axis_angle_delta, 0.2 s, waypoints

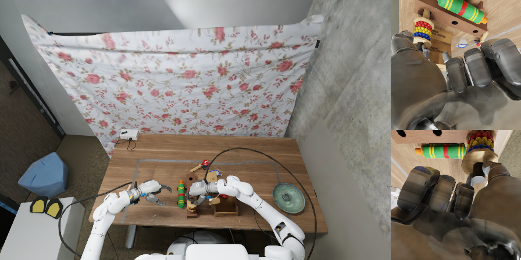R 383 74 173, -11 15 -98, -64 -77 -5, 17, tips -54 -149 232, -53 -175 233, -29 -144 135, -8 -146 131, 11 -151 124. L 386 221 211, -12 -46 -88, 94 -34 5, 62, tips -75 131 225, -76 204 225, -32 151 125, -12 153 123, 9 160 116. Camera -103 62 1332, 67 0 -75, 0 -100 0

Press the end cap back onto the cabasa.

right position: -0.1 -0.2 -0.4; rotation: -0.71 0.70 0.00 0.7; gripper: 3.7; thumb: -0.5 0.9 0.3; index: -0.2 -0.6 0.2; middle: 0.0 0.0 0.0; ring: 0.0 0.0 0.0
left position: 0.0 0.0 0.0; rotation: -0.29 0.17 -0.94 0.1; gripper: 6.5; thumb: 0.0 0.0 0.0; index: 0.0 -0.1 0.0
